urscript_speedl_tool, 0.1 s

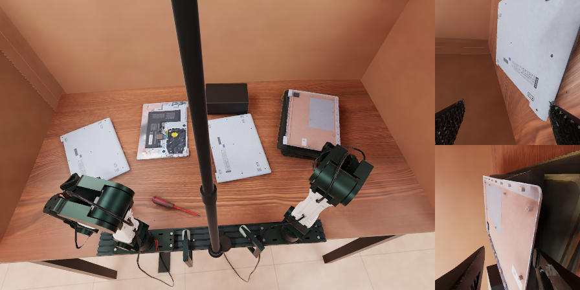R 414 814 510, 23 35 91, -6 94 -34, 47. L -506 808 367, -42 37 83, 23 93 -29, 84. Camera 906, -1 84 55, 100 2 0

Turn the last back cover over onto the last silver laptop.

speedl(in_tool([-0.001, -0.011, 0.045, 0.00, 0.00, 0.00]), a=5) # right
rq_move(125) # right
speedl(in_tool([0.000, 0.000, 0.000, 0.00, 0.00, 0.00]), a=5) # left
rq_move(20) # left
